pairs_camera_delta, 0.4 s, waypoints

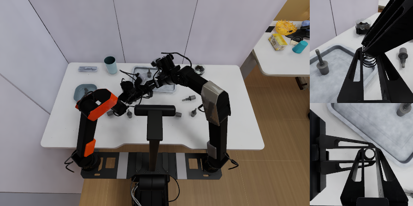R 17 -125 871, -38 -9 92, 82 -48 29, 14. L 14 -117 886, 82 -48 31, 57 72 -41, 17. Camera 873, 2 -49 -87

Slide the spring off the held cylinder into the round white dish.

R: position x=+0 y=-1 z=-1 grip=-10 | L: position x=+0 y=-1 z=-2 rotation rx=+0.4 ry=+0.4 rz=-0.1 grip=+14
